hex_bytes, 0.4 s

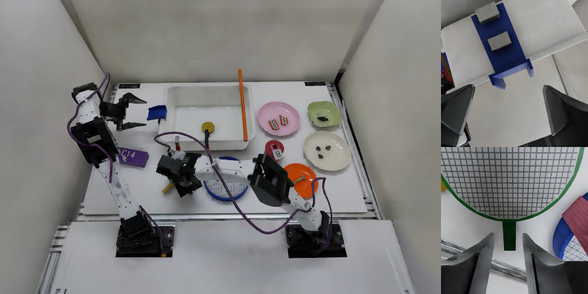R -123 922 368, -16 95 28, 86 0 51, 34. L -322 814 660, 72 64 28, -2 -39 92, 87. Camera 959, 0 85 52, 100 0 0

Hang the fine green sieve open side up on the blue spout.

80D80180D80E80C7F7FFF80080080080080080079F
